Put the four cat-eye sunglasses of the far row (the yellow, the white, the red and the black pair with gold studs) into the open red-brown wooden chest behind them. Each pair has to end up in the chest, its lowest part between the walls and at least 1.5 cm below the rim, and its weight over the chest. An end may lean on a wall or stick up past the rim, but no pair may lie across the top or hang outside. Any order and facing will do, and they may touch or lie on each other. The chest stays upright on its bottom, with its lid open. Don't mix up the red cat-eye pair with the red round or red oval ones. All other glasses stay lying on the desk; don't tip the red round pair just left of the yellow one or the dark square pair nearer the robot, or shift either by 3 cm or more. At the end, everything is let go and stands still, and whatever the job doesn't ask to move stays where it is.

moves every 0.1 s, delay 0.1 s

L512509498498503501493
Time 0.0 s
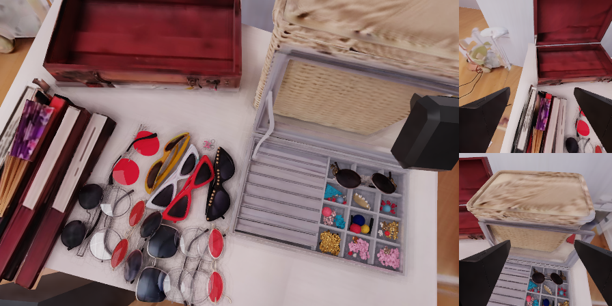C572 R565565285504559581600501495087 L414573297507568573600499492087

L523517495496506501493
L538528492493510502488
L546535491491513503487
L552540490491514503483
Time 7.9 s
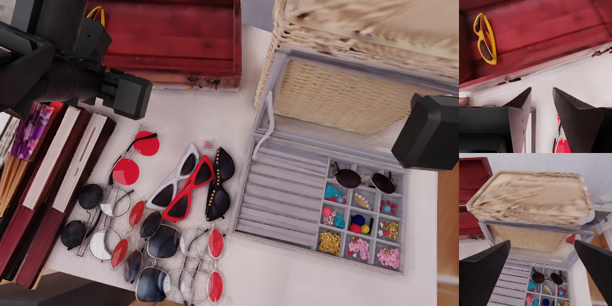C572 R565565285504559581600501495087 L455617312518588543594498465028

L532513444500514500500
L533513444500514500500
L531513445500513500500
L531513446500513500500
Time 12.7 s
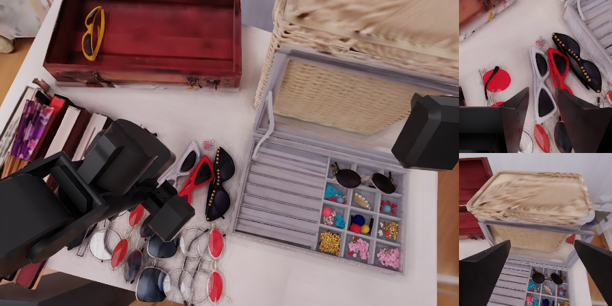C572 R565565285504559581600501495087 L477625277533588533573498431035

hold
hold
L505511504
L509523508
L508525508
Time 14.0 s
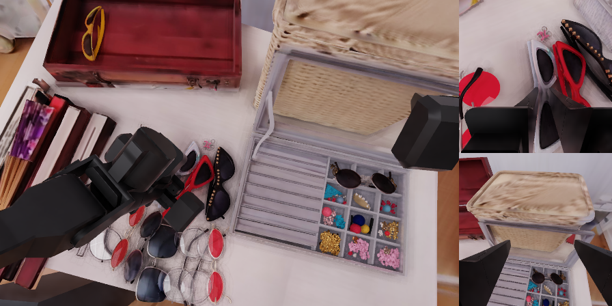C572 R565565285504559581600501495087 L480637280533588534573499432011

hold
L501490501
L503480503
L499470508
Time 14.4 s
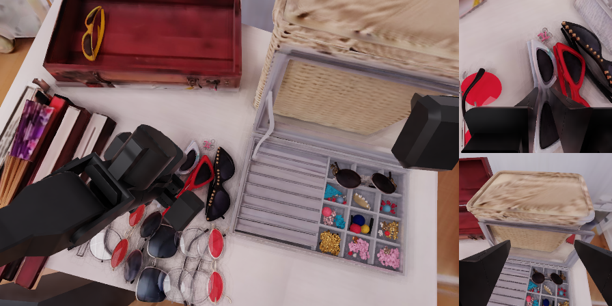C572 R565565285504559581600501495087 L480635281533588534573499432011

L494466510500499500490
L485465518500491500490
L479466523500483500490
L481473520500484499490
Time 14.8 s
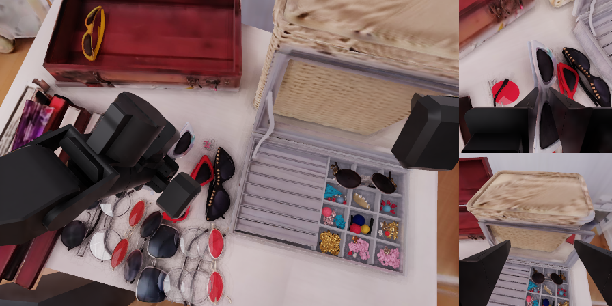C572 R565565285504559581600501495087 L477622286531588536578499437011

L485480515500488500490
L494490507500495500490
L498497502
hold
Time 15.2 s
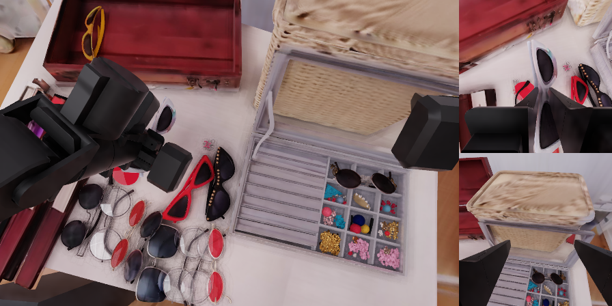C572 R565565285504559581600501495087 L472615291525588540586499449011

hold
L494500515500497500490
L487499529501494500490
L478499548501490499490
L474498558501488499490
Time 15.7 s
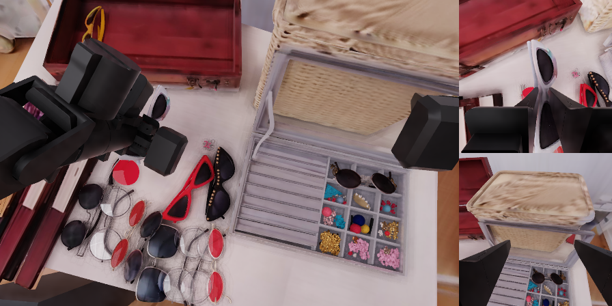C572 R565565285504559581600501495087 L469616299523588542589499454010

L471498563502487499490
L471498563502487500490
L472498563502487500490
L471497564502486499490
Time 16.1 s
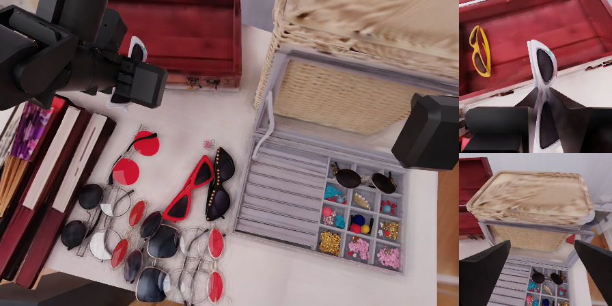C572 R565565285504559581600501495087 L458616323516587548596499471010

L471498563502486499490
L472499562502486499490
L480515547499490500490
L487530532496494500490
